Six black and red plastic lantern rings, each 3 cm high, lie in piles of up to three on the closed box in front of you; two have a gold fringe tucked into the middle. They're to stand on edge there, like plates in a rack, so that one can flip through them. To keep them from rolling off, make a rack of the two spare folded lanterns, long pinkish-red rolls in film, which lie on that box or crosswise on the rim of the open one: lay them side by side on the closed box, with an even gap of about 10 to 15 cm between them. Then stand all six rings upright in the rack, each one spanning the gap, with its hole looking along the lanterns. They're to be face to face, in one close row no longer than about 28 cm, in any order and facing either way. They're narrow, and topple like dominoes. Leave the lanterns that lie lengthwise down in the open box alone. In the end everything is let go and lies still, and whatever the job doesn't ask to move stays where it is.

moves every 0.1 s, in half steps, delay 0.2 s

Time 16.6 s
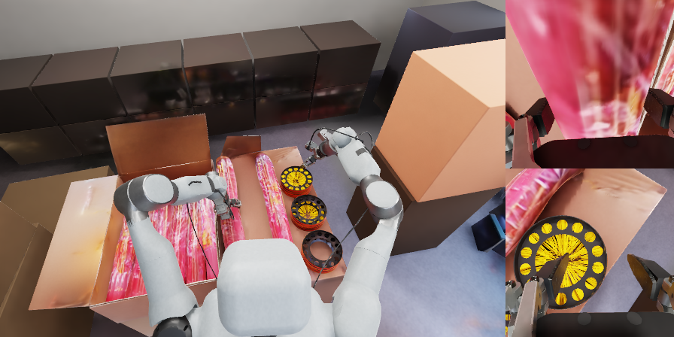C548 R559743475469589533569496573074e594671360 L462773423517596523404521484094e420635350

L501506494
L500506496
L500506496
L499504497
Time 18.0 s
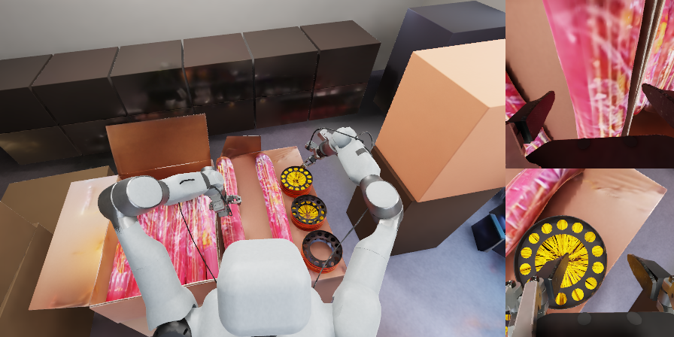C548 R559743475469589534569496573074e593671360 L460757416518596521404522484100e411627337

R513570501 L421416431513516464500
R509564500 L406432416511518455500
R503554499 L408436416513522449500
R502542501 L411438424514518454500
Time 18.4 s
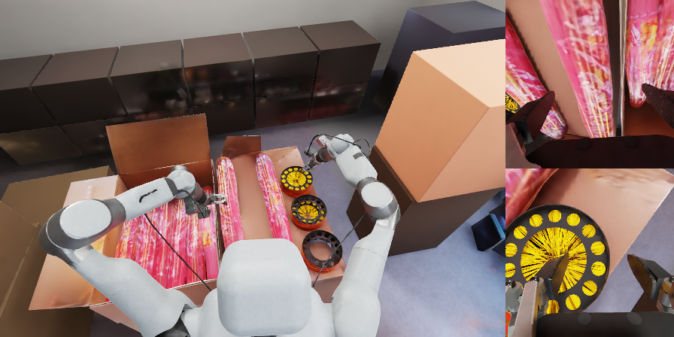C548 R559755475470589533568496573074e592674362 L445740403540588524409542498100e390627313

R501538503 L415436430511514459500e507466394
R502522501500502500460 L420442443508508477500e544428434
R502508501500502500460 L423456451504502486500e537446451
R500500500499500502460 L453478477
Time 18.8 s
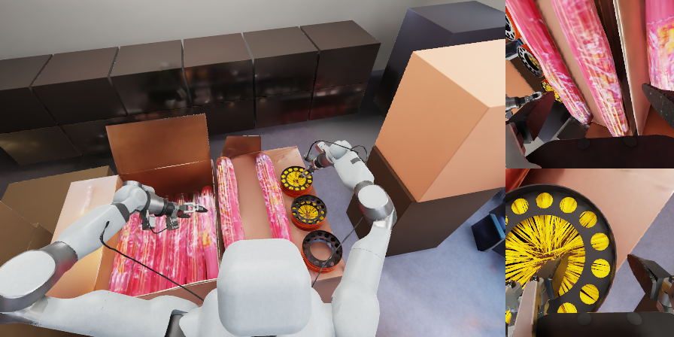C548 R559762475470589533569496573065e591678362 L432729390566572523425564513100e376633291

R502498501499500502460e494492504 L482494497
R503500503500500500465e495492502 L497498503
R506500502501500498470
R504500502500500500470
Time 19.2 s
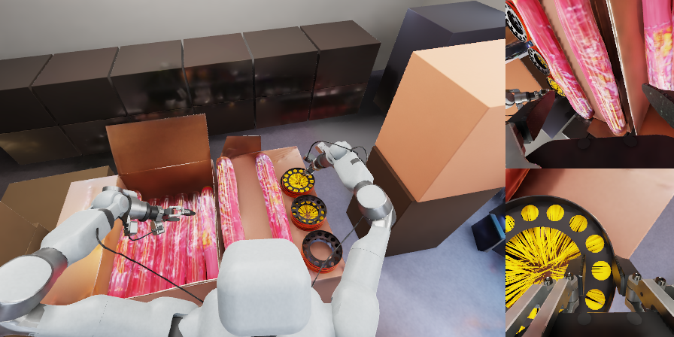C548 R559762475469589533569497573032e591678363 L426727387567570524426566513100e379628286

R503500499500502500470
hold
hold
hold
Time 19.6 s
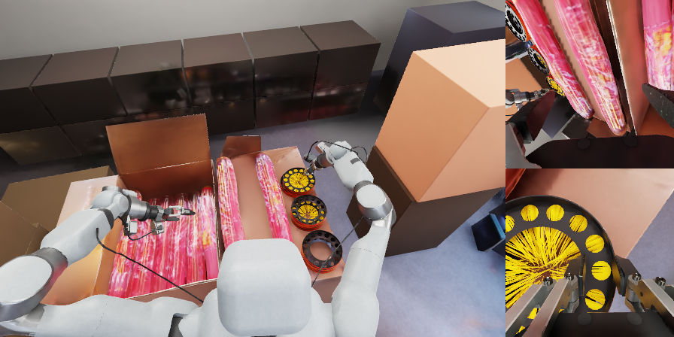C548 R560762476470589534569496572032e591678363 L426726387567570524426566513100e379628286

hold
R496474500
R494448499502498501490
R472410499517492496490
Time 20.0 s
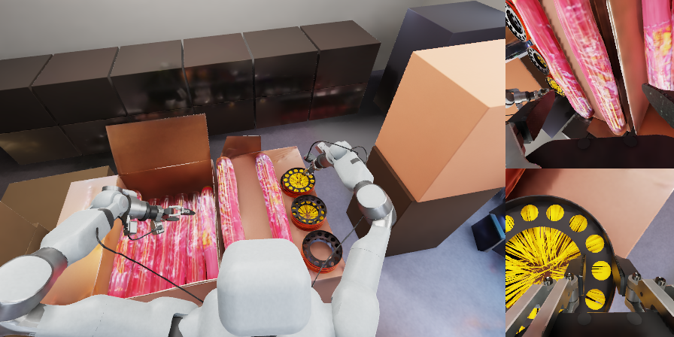C548 R559762475470589533569497572031e592675361 L426726387567570524426566513100e379628286

R454394495528486490490
R412392482537478490490
R392400477544474489490
R385416468544472489490
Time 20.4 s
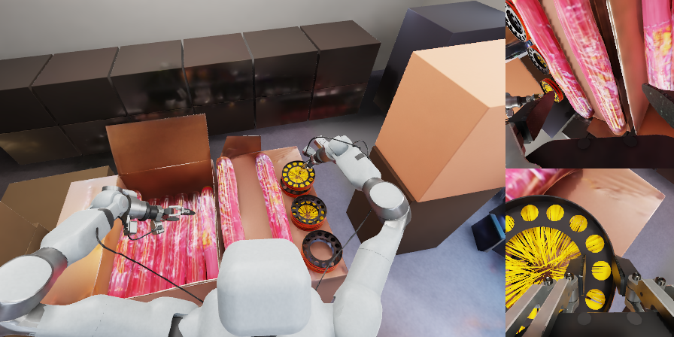C548 R553742475472584547563479574031e599667356 L426726387567570524426566513100e379628286

R384424467547472488490
R386436466548472486490
R390444463548472486490
R391452464547472488490
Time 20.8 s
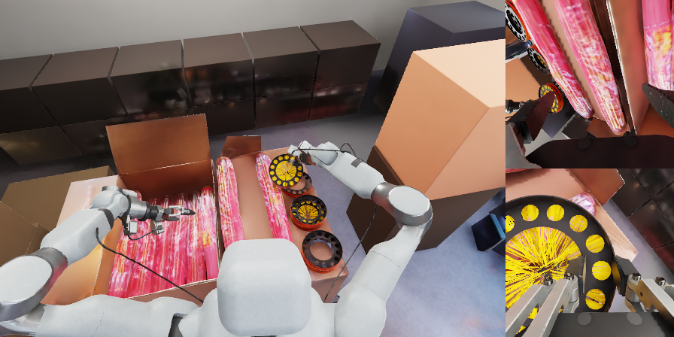C548 R533727470470567568547448572031e606660349 L426726387567570524426566513100e379628286

R396460464547474488490
R402470464548474486490
R403478462546474485490
R407492464546474485490
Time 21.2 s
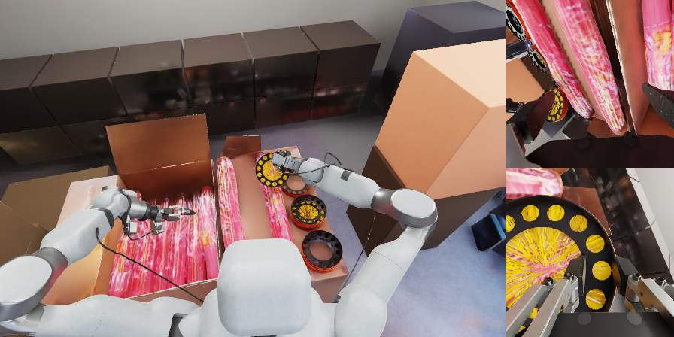C548 R513717465463543582528421554032e606660348 L426726387567570524426566513100e379628286

R410496466546474485490
R418512469545476487490e476534531
R422516473545476487490e470542535
R434534480540478487490
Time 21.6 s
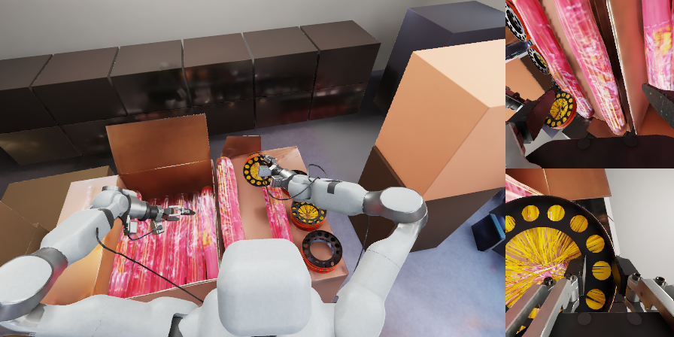C548 R496715458451518585511404526032e601663353 L426726387567570524426566513100e379628286

R449538493540480489490
R472546505526488491490
R487548514513494495490
R497522512507498499490
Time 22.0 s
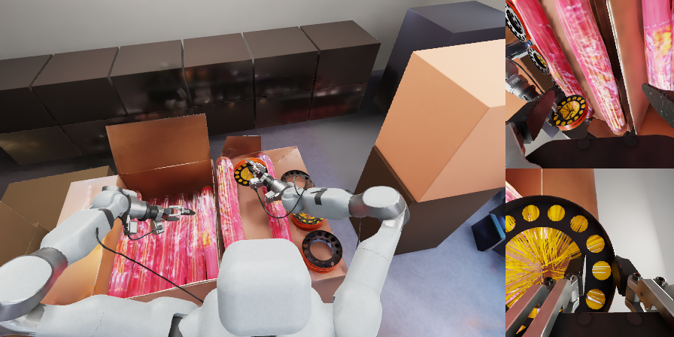C548 R485723455440501580501400502032e595670359 L426726387567570524426566513100e379628286

R501508507
R503502503
hold
hold
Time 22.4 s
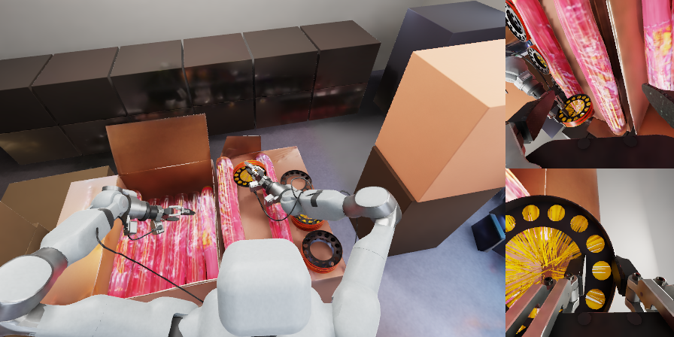C548 R484726456439498579500400498032e592673362 L426726387567570524426566513100e379628286

hold
R493508506
R485514509
R481520509
R481520509
R486518507
R492516503
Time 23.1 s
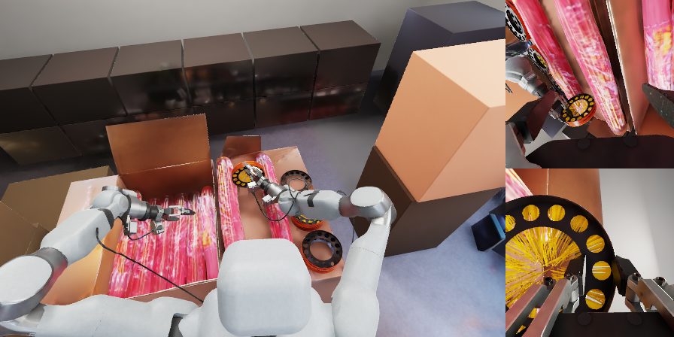C548 R481730458439499580500400499032e589676363 L426726387567570524426566513100e379628286

R497508501500500500540
R500504500500500500540
R500502500500500500538
R498500499500500500520
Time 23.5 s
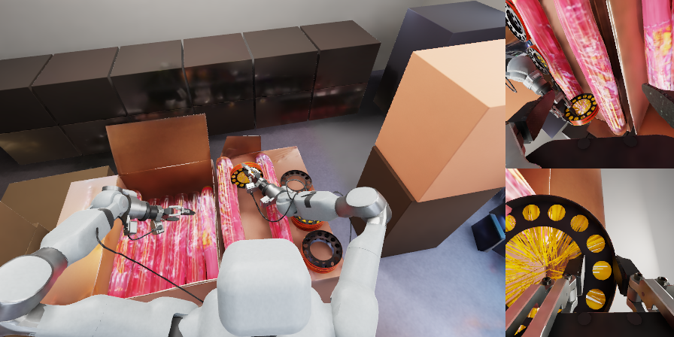C548 R480732459440499580500400498052e587677364 L426726387567570524426566513100e379628286

R498498499500500500506
hold
hold
hold
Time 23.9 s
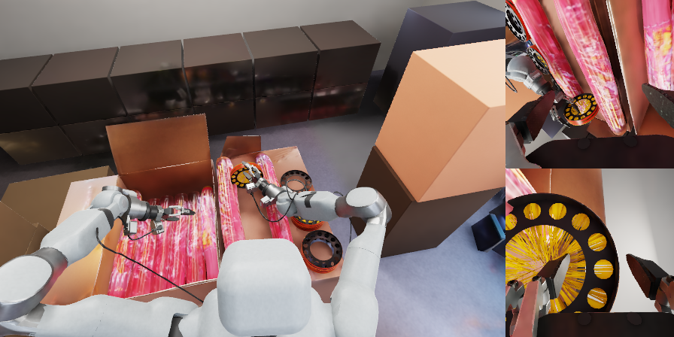C548 R480732459440499580500400498072e589677364 L426726387567570524426566513100e379628286

hold
R509498474
R521498450
R529502443495500502500
R528502447492502503500
R550506476477510508500
R572512501462518512500
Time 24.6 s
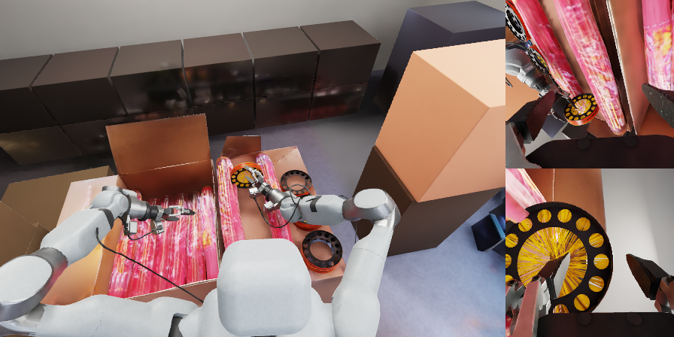C548 R485732450441500581501400501072e595675360 L426726387567570524426566513100e379628286

R593508521454522515500
R595510526452522516500e563496451
R599512532452524516500e557502453
R598512536453526517500
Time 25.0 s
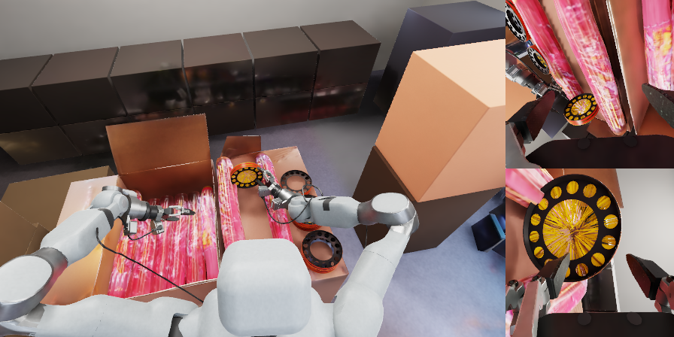C548 R502736452452523585511406532072e605673353 L426726387567570524426566513100e379628286

R599514538453526517500
R601514544454526515500
R598516545452526514500
R596518544452528514500
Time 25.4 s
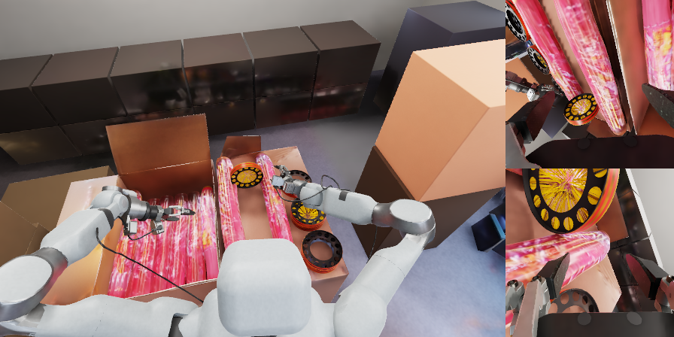C548 R521741458462549579530426560072e611672347 L426726387567570524426566513100e379628286

R596518546452528514500e494506508
R592524544452528514500e483510519
R590528543454528515500
R587536540452528514500
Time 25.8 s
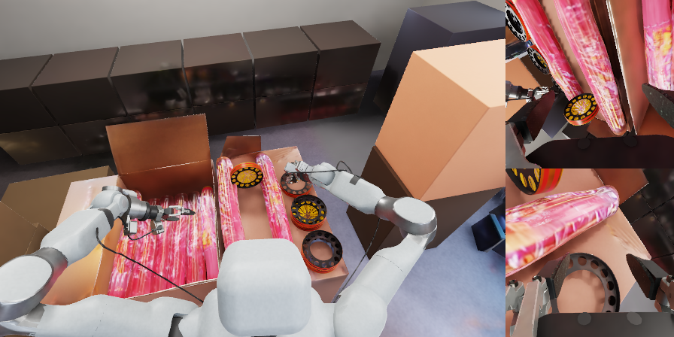C548 R538746466469572562548456576072e609671348 L426726387567570524426566513100e379628286

R587540540452528514500
R585542539456528511500
R579542534469522506500
R566536529481516505500
